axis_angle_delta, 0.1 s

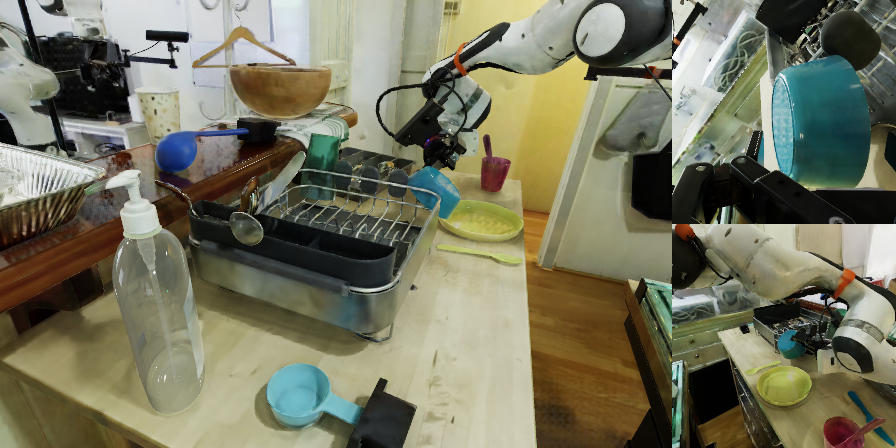R 515 -185 108, -13 97 -21, 63 -8 -77, 84. Camera 392 585 378, 37 -81 -45, -91 -42 2

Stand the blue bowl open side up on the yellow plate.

position: -0.5 0.3 -0.6; rotation: 0.52 0.81 -0.27 0.9
